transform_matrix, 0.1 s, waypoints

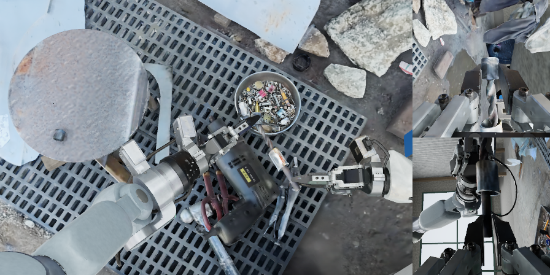R 283 -23 324, 50 87 3, 1 3 -100, 10. L 415 -12 328, 15 -96 -24, -9 -25 96, 17. Camera 167 228 1373, 24 -14 -96, -50 -87 0
right matrix: 0.869 0.008 0.495 0.283 -0.495 0.034 0.868 -0.023 -0.010 -0.999 0.033 0.324; gripper: 0.010
left matrix: 0.985 -0.094 0.147 0.415 0.119 -0.253 -0.960 -0.012 0.127 0.963 -0.238 0.328; gripper: 0.017

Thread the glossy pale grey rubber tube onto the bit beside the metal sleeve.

right matrix: 0.869 0.007 0.495 0.283 -0.495 0.032 0.869 -0.023 -0.010 -0.999 0.032 0.323; gripper: 0.000
left matrix: 0.966 -0.059 0.252 0.410 0.228 -0.261 -0.938 -0.011 0.121 0.963 -0.239 0.327; gripper: 0.000
